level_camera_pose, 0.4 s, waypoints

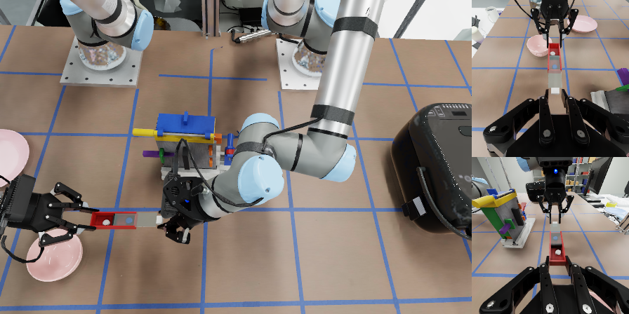R -282 695 200, 82 57 3, 3 0 -100, 37. L -120 693 204, -64 77 -1, -2 -1 100, 32. Camera 823, 6 88 47, 100 -7 0
R429674300582557503503500400037 L470673301436577499498499600032

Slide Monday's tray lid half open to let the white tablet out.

R426673299584554501493514401000 L478667301436577498497500600032
